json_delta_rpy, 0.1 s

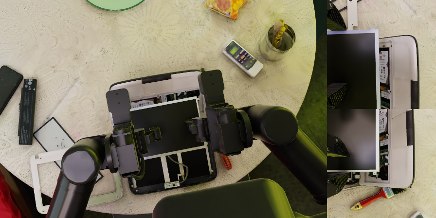R 259 -78 162, 22 12 -97, -6 -99 -14, 28. L 275 93 150, 22 -5 -97, -9 -100 3, 92. Camera 162 41 1223, 15 -4 -99, -27 -96 0

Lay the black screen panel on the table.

{"right": {"position": {"x": 15.9, "y": 2.1, "z": 10.4}, "rotation": {"roll": -0.1, "pitch": -0.9, "yaw": 0.4}}, "left": {"position": {"x": 15.8, "y": 2.4, "z": 10.2}, "rotation": {"roll": -0.3, "pitch": -0.9, "yaw": 0.3}, "grip": 0.85}}
